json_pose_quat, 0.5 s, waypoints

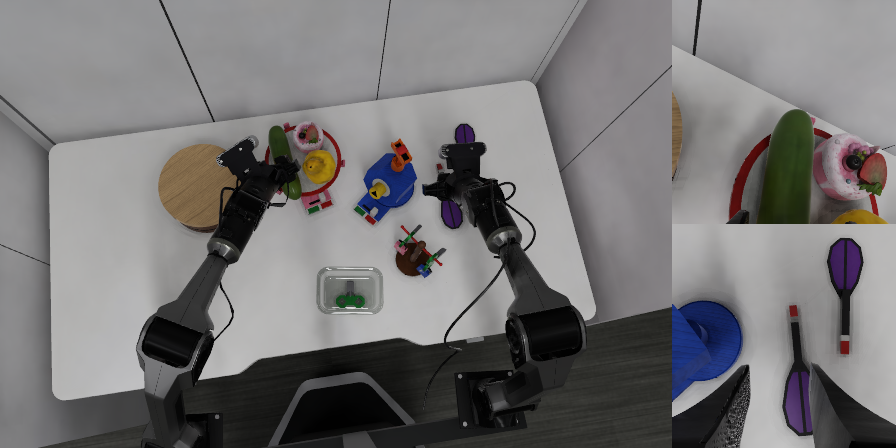R 438 -287 144, 52 0 -86, -4 -100 -2, 33. L 507 71 162, 64 -24 -73, 15 -90 42, 52. Camera 65 2 1257, 27 -3 -96, -13 -99 0
{"right": {"position": [0.438, -0.287, 0.144], "rotation": [0.004, -0.963, 0.020, -0.268], "gripper": 0.033}, "left": {"position": [0.507, 0.071, 0.162], "rotation": [0.177, 0.920, 0.142, 0.319], "gripper": 0.052}}

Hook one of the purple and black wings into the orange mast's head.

{"right": {"position": [0.494, -0.368, 0.051], "rotation": [-0.013, -0.965, 0.046, -0.258], "gripper": 0.032}, "left": {"gripper": 0.053}}
